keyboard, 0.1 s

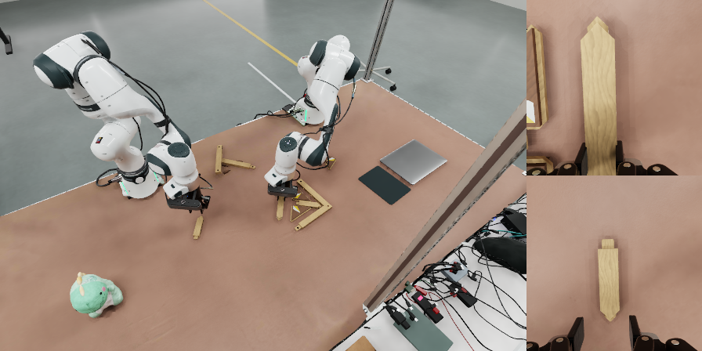R -276 1003 698, 0 100 0, -100 0 8, 45. L 92 1078 823, -2 100 3, -99 -3 12, 27. Camera 1104, 0 75 67, 100 -1 0

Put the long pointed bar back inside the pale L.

R> x1 L> x27
